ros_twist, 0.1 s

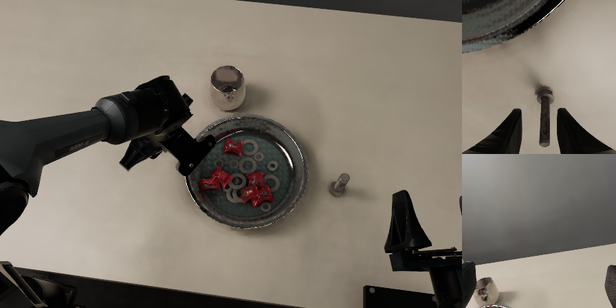R 180 -257 249, 98 20 4, 20 -93 -31, 100. L 307 164 65, 22 26 -94, -85 52 -5, 27. Camera -13 -19 741, 42 6 -91, 13 -99 0

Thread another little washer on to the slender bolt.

right_twist: {linear: {x: 0.000, y: 0.000, z: 0.000}, angular: {x: 0.00, y: 0.00, z: 0.00}}
right_gripper: {position: 0.100}
left_twist: {linear: {x: -0.002, y: -0.043, z: -0.010}, angular: {x: -0.25, y: -0.07, z: 0.66}}
left_gripper: {position: 0.026}
